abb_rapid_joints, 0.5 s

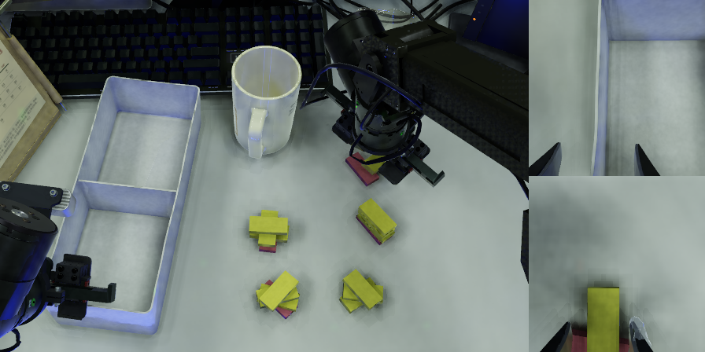R joints 21 124 96 -51 14 67, 436 -182 24, 21 -17 -96, -73 -69 -4, 35. L joints -32 66 33 -22 -16 -20, 261 189 62, 56 -7 -82, -13 -99 0, 46. Camera -5 -5 711, 51 -4 -86, -1 -100 4
T_ROB_R: MoveAbsJ [20.9,123.8,95.7,-51.4,14.1,67.1], vmax, fine, tool0;
T_ROB_R: g_MoveTo 35.2;
T_ROB_L: MoveAbsJ [-32.4,66.4,33.2,-21.8,-16.2,-19.9], vmax, fine, tool0;
T_ROB_L: g_MoveTo 45.8;

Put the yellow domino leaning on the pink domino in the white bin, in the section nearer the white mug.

T_ROB_R: MoveAbsJ [20.9,124.3,95.7,-51.2,13.9,66.8], vmax, fine, tool0;
T_ROB_R: g_MoveTo 35.4;
T_ROB_L: MoveAbsJ [-32.4,66.4,32.7,-21.3,-15.7,-19.4], vmax, fine, tool0;
T_ROB_L: g_MoveTo 45.4;
